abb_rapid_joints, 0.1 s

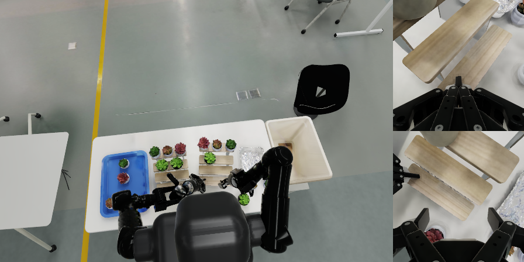R joints 101 -16 -59 117 -40 -20 -24, 280 -161 164, 30 16 -94, 51 -86 2, 88. L joints -35 5 -3 -87 -62 27 -28, 288 -31 69, 37 -53 -76, -82 -57 0, 0. Camera 24 4 1356, 41 0 -91, -4 -100 -1
T_ROB_R: MoveAbsJ [100.6,-16.3,-59.5,117.3,-40.5,-20.0,-24.0], vmax, fine, tool0;
T_ROB_R: g_MoveTo 87.7;
T_ROB_L: MoveAbsJ [-34.6,4.8,-2.6,-87.0,-61.9,26.9,-27.9], vmax, fine, tool0;
T_ROB_L: g_MoveTo 0.0;

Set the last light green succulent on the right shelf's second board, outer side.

T_ROB_R: MoveAbsJ [92.3,-18.7,-69.6,120.7,-52.5,-32.1,-24.1], vmax, fine, tool0;
T_ROB_R: g_MoveTo 88.0;
